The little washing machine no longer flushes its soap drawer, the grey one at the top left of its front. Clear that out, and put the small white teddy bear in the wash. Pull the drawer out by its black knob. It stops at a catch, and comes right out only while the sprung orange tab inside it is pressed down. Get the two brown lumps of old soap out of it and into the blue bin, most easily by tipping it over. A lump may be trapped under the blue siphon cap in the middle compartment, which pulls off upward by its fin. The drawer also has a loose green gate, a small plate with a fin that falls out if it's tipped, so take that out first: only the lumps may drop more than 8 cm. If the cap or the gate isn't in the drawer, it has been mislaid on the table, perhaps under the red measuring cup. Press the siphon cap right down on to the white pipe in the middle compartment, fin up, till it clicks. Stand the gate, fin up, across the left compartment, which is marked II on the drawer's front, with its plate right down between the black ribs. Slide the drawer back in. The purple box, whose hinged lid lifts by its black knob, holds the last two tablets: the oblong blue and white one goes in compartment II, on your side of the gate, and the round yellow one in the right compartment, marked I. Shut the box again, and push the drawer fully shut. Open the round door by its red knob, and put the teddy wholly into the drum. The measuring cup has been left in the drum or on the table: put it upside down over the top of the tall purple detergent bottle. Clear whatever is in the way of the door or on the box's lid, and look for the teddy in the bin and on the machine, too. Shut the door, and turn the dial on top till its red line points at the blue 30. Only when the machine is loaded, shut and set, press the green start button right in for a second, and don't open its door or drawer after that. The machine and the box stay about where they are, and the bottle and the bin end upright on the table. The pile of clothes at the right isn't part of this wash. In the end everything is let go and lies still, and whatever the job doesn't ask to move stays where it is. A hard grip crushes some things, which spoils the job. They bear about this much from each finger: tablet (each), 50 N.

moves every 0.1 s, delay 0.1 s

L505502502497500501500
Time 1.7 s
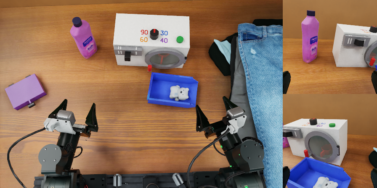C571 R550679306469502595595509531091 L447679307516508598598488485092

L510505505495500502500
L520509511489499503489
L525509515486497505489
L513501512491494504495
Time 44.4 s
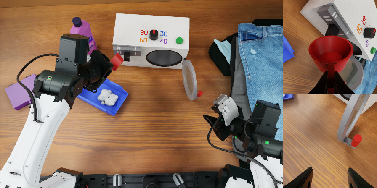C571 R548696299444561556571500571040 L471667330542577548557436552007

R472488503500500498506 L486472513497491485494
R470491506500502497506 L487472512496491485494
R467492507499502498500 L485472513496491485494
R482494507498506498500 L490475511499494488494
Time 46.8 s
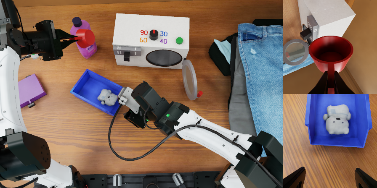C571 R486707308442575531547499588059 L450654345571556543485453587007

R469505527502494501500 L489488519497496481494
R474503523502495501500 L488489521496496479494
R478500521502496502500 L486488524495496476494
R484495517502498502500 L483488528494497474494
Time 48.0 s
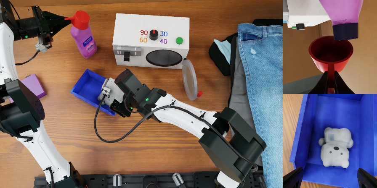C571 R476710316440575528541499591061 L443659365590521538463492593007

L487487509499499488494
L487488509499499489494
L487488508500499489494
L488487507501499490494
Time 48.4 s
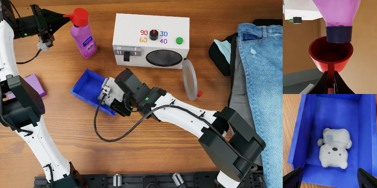C571 R476710316440575528541499591061 L442660368592515537463499593007

L489487504501498492494
L490486502502498494494
L491487499501499495494
L491484497501499495494
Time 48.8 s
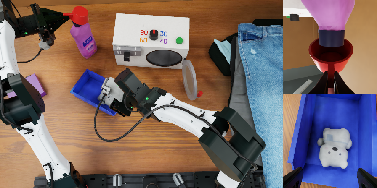C571 R476710316440575528541499591061 L441660369592512537462503593007

L490483499504499497494
L491489501505499498494
L495495501503499499494
hold
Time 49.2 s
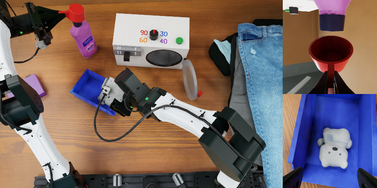C571 R476710316440575528541499591061 L438656369592509539461499592007

hold
L502499498
L502499498
L501498498
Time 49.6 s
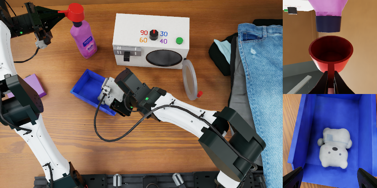C571 R476710316440575528541499591061 L438658369592508539461502592007

L501496498
L501494499
L501494499
L501494499
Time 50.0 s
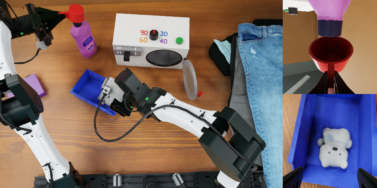C571 R476710316440575528541499591061 L438658369592508539461502592007

L501494498
L501495499
L501498499
hold
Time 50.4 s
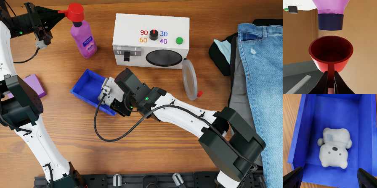C571 R476710316440575528541499591061 L439656369592508539461501592007

hold
hold
hold
R497508503500502500500 L499503500
R494515506500504500500 L497505499
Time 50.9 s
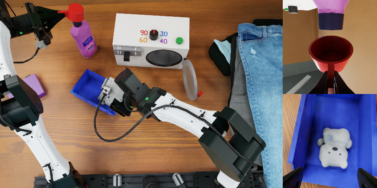C571 R475712317440575528541499591061 L439656369592508539461501592007

R491521507500505500500 L496510499
R492521507500505500500 L495514501
R493514506501505500500 L494515503
R493510505501503500500 L494519503
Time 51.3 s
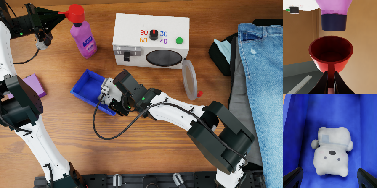C571 R474718318441576529544500590061 L439657368592509538462499592007

R492507504502503501500 L495523503
R493507504 L495525502
R495508502 L495521502
R496508502 L495517502
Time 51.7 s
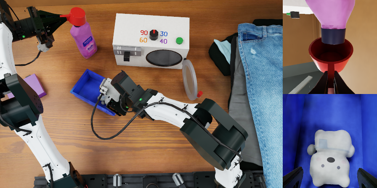C571 R471721319441575530544500590061 L439662368592509538462500592007

R496508503 L495516502
R495508503 L495517501
R496508503 L495515501
R498505502 L495511501
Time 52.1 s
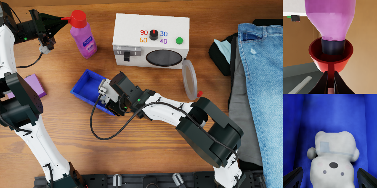C571 R470723320441575529544500590061 L439664368592509538462501592007

R499503502 L495508502
R500501503 L495508502
R500501502 L495508501
R500501502 L495507501
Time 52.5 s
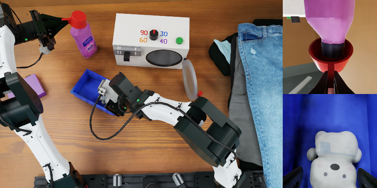C571 R470724320441575530545500590061 L438665368592509539461500592007

R500501503 L497507501
R500501501 L499506502
L500506501
L500506501
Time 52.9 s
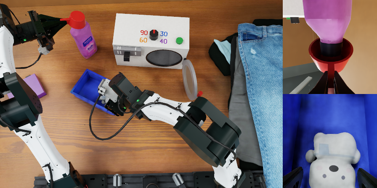C571 R470724320441575531546499589061 L438665368592509539461499592007

L500506501
L500506501
L500505501
L500503501
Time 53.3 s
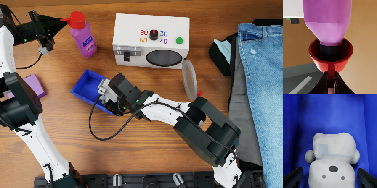C571 R470724320441575532546499589061 L438666368592509539461500592007

hold
hold
hold
hold
R501501500499499499467 L500499500500500500517
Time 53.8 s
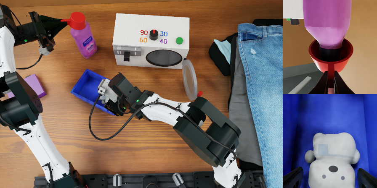C571 R470724320441575532546499589061 L438666368592509539461501592007

R500501500499499499467 L500499500500500500517
R500500500500499500484 L500499500500500500512
R500500500500499500489
R500499500500499500489
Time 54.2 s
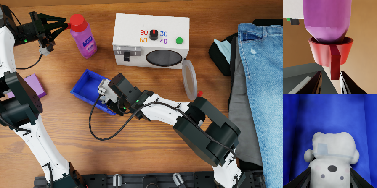C571 R470724320442575532546499589040 L438666368592509539461501592022

R500499500500500500489
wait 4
R500492501 L498495500
R500485501 L496490499
R499467501 L491483497502498501500
R498450501 L487478495505497503500
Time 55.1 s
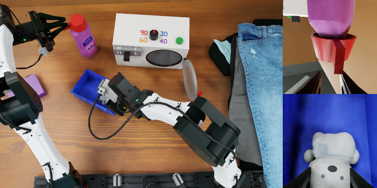C571 R472723319446579528546500589040 L437664368592509539461503592022

R499437503504501504490 L484478490506495506500
R498429508508503508490 L484475485509495511500
R507440510512508509490 L487479478512496517500
R518455510513513509490 L488482474515496521500
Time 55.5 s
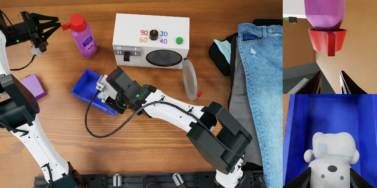C571 R471707321442573535549497587040 L431662364589515544456495590022

R531474508513519508490 L489492473516497525505
R541491505511522507490 L489500475515497526505
R545496506511524506490 L489506476515498527500
R547495507511525507490 L489509476514499527500
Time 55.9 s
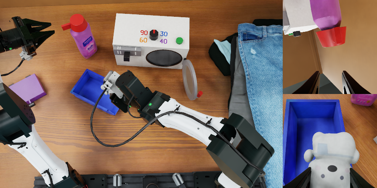C571 R480704323444562555564490576040 L427665357582528549457474587026

R547492509512526507490 L489510476513500528500
R548492509513527508490 L488510476514500529500
R548494509513527508490 L488510476514501530505
R549497509512527507490 L488510475512502529505
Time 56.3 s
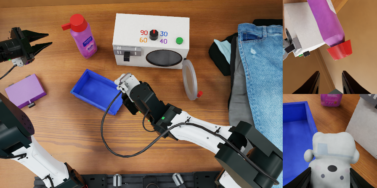C571 R490703326454548575581487557040 L424672351574543553467455583029

R547502511512527507490 L487510476511502529505
R545504513513527508490 L486512476511503530500
R545513514512527507490 L486512476510503530500
R547526513509527504490 L486512476510504531500
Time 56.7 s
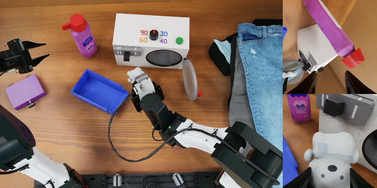C571 R498702332469528591593490535040 L420678345562556555483441579033

R548530513508527503490 L486512475509504531500
R549526514509527504490 L485513475508505531500
R548524513509526504490 L484513475507505531505
R547523511508525504490 L484514475506506531505
